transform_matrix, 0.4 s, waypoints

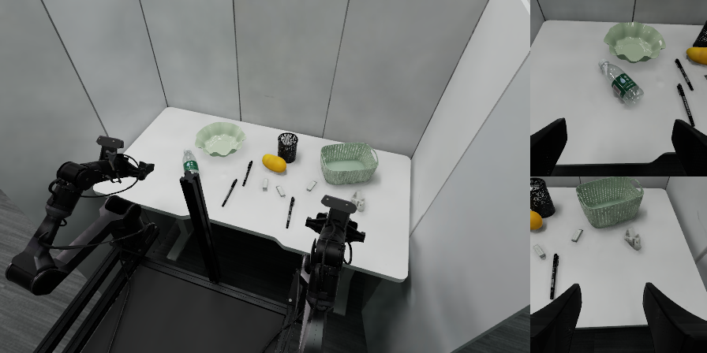R 109 -322 247, 83 -4 -56, -4 -100 2, 52. L 117 300 254, 82 -5 -57, -3 -100 4, 91. Camera -412 -293 945, 64 21 -74, 32 -95 0
right matrix: 0.555 -0.037 0.831 0.109 -0.004 -0.999 -0.042 -0.322 0.832 0.020 -0.555 0.247; gripper: 0.052
left matrix: 0.575 -0.029 0.817 0.117 0.017 -0.999 -0.047 0.300 0.818 0.041 -0.574 0.254; gripper: 0.091

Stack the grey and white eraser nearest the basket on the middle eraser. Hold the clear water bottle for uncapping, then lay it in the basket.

right matrix: 0.866 0.086 0.493 0.163 0.076 -0.996 0.040 -0.288 0.495 0.003 -0.869 0.219; gripper: 0.040
left matrix: 0.859 0.157 0.487 0.175 0.190 -0.982 -0.019 0.303 0.475 0.109 -0.873 0.227; gripper: 0.090
